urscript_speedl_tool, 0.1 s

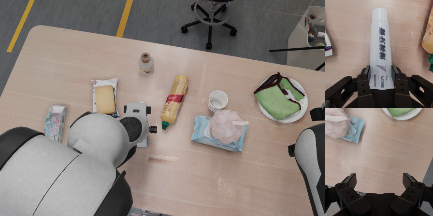R 406 724 132, 0 100 0, 100 0 7, 85. L -85 986 270, 1 96 27, 100 0 -4, 37. Camera 1010, 0 94 34, 100 0 0

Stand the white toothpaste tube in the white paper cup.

speedl(in_tool([0.000, 0.000, 0.000, 0.00, 0.00, 0.00]), a=5) # right
rq_move(1) # right
speedl(in_tool([0.039, 0.017, -0.165, -0.04, -0.02, -0.01]), a=5) # left
rq_move(145) # left
